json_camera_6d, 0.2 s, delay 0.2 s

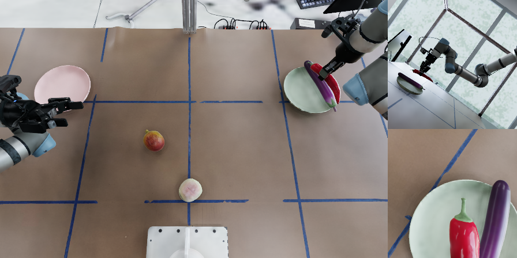R 479 -198 775, -1 33 94, 83 -53 20, 30. L -318 -42 570, 100 0 0, 0 56 -83, 87. Camera 799, 1 -35 -94
{"right": {"position": [0.479, -0.198, 0.775], "rotation": [-0.562, -0.782, 0.270, 0.827, -0.526, 0.197], "gripper": 0.030}, "left": {"position": [-0.318, -0.042, 0.570], "rotation": [0.002, -0.829, -0.560, 0.004, 0.560, -0.829], "gripper": 0.087}}

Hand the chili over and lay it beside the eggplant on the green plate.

{"right": {"position": [0.465, -0.193, 0.849], "rotation": [-0.521, -0.807, 0.280, 0.854, -0.488, 0.182], "gripper": 0.029}, "left": {"position": [-0.317, -0.042, 0.570], "rotation": [0.002, -0.827, -0.562, 0.004, 0.562, -0.827], "gripper": 0.088}}
